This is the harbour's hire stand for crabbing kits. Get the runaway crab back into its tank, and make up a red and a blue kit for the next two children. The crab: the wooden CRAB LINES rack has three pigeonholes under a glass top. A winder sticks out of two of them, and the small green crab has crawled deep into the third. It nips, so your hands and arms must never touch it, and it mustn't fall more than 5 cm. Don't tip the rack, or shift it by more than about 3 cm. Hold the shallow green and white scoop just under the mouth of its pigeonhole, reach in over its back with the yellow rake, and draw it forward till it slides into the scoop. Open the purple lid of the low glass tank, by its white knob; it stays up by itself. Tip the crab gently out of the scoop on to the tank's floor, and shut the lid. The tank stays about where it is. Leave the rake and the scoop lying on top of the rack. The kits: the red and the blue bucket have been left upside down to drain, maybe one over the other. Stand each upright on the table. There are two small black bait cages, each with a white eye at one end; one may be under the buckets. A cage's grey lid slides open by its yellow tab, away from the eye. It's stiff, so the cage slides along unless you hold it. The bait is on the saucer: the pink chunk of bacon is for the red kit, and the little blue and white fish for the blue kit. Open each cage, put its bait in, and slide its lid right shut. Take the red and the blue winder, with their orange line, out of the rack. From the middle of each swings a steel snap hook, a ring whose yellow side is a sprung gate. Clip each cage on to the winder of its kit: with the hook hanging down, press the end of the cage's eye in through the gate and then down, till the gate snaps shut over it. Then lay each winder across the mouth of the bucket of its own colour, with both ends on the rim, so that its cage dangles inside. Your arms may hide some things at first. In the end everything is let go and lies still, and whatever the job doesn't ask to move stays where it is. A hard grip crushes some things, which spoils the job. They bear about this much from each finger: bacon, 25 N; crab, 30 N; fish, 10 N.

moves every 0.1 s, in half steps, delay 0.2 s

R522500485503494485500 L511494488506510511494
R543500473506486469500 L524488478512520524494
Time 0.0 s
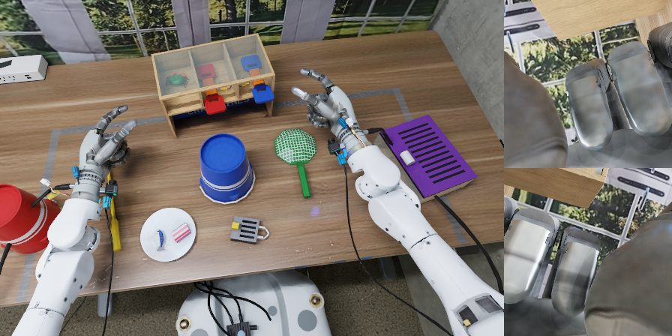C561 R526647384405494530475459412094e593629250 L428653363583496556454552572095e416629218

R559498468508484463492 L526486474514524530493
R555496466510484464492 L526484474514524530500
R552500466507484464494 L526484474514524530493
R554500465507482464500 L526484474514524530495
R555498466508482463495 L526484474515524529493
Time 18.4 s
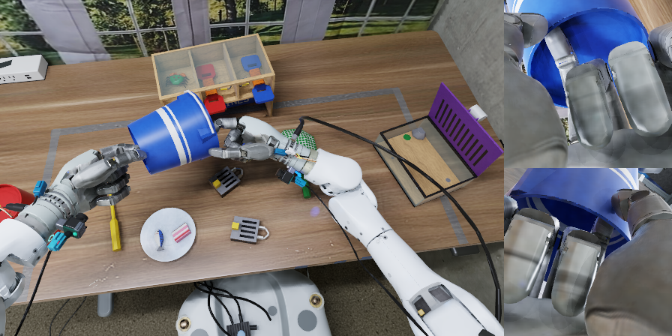C561 R479633333415492448552490415001e576633254 L451622324595510530474579556000e428635198

hold
L498502501498500501534
L498502501498500501534
L500500500500500500521
L504498499
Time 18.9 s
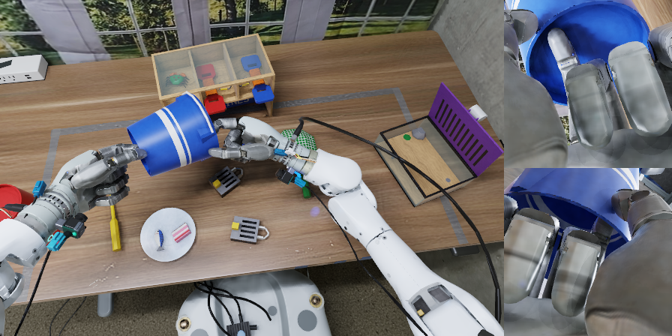C561 R479633333415492448552490415001e576633254 L450623325594511531473579555029e428635198

hold
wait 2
L477496490
L452494482501502502500
R529502510503504485500 L448498486506504511500
R557500523506510472500 L461504490511508517500
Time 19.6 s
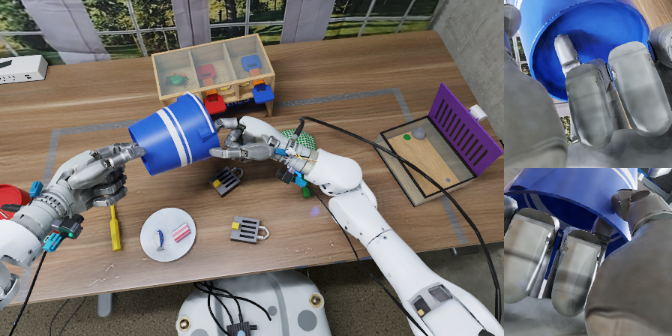C561 R479633333415492448553490416001e578632254 L447621323595511529474578556031e425634197

R557494523507510477500 L481506492508508514500
R552492517507508477500 L486510496508508517500
R559500519507508471500 L492508499513512523500
R554496523505508478500 L496508498509512518500e468478482
R553492521505508478500 L499512496509512518500e469478484
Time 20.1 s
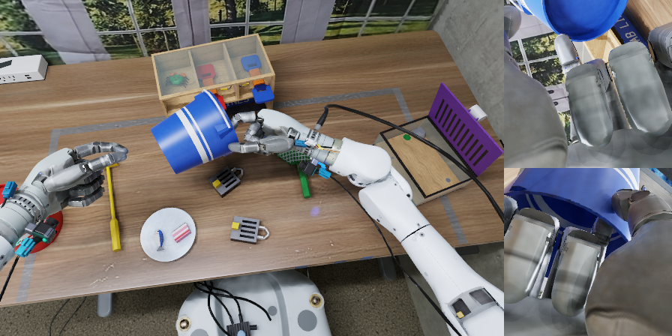C561 R492634337413515454544483412001e591628252 L442621322594523524467567566031e418630191

R562500522507510471500 L495512497513514523500
R554496523507508477500 L496510495509512518500
R552494520507508477500 L497510497511512520505
R562500522505510471500 L496510498516514523505
R554496523505508478500 L497510497511512517500
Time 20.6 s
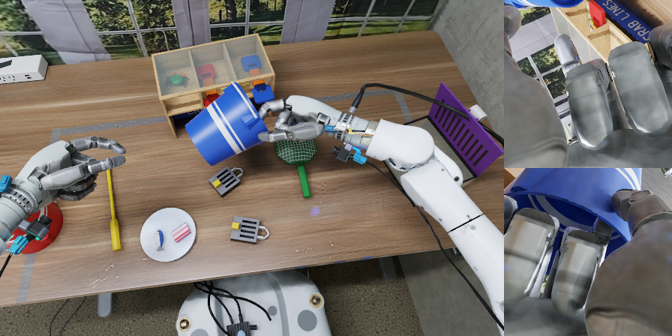C561 R504633342415535460534480408001e605620251 L441622322592536518464554576033e412625189

R553492521507508477500 L497512497509512518500
R562500522507510471500 L496508498513514523500
R552494523507508477500 L496508498509512518500
R550494521507508477500 L496510498511512520500
R562498522506510469500 L496508498514514524500
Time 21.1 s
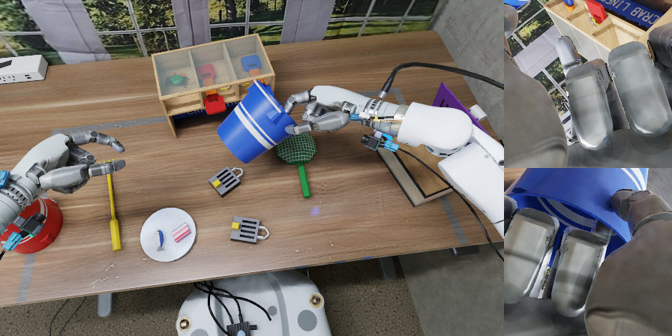C561 R518633347423555469523478405001e614611250 L440624321586549513465539585035e408622188

R554494523507508477500 L496504498512512518500
R552494523507508477500 L496506498511512517500
R561502525507510471500 L496506501515514522500
R553496524507508477500 L496504501512510518500
R548500528507508479500 L496504501511510520505
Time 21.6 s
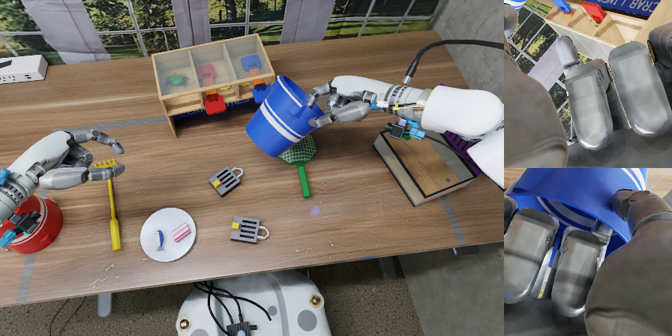C561 R532633352437574477511479403001e620602251 L439625321577563511469522593035e405620189

R558510533506508475500 L497506500512514521505
R555508533504508476500 L497504500512512518500
R552512536505508478500 L501506502509512518500
R554518541507508477500 L504508502511514520500
R558520546505508478500 L507506502511516520500
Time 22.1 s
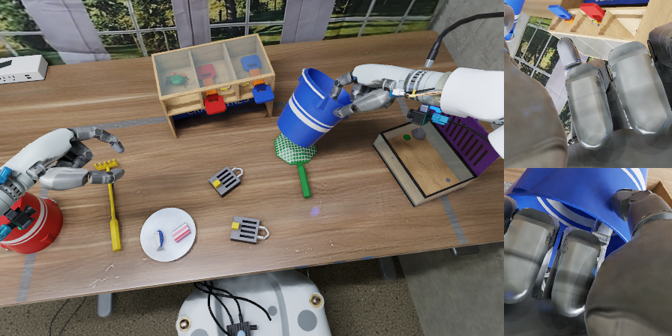C561 R543635359451586484501483402001e623595253 L439627321568573510476508597040e402618192

R556522547505508478500 L512510503508516519500
R556526547505508478500 L515512503507516518500
R554526549504508479500 L520514502507516518500
R539518536502506486500 L512510503504510512500
R539518536503506485500 L518510503503512513500
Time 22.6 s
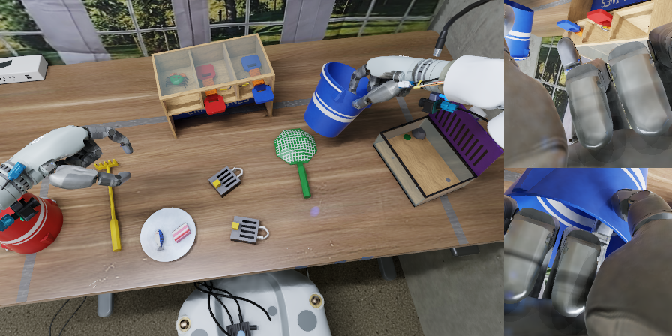C561 R557642370469594491493488401001e622593257 L442629321556582508489498599040e400615196

R547522542505508481500 L524514504503516516500
R554526549505510481500 L531516503504518517500
R536518535503506488500 L521512504503512513500
R538520534502506486500 L524512504503514513500
R547524542503506482500 L527516504503518516500
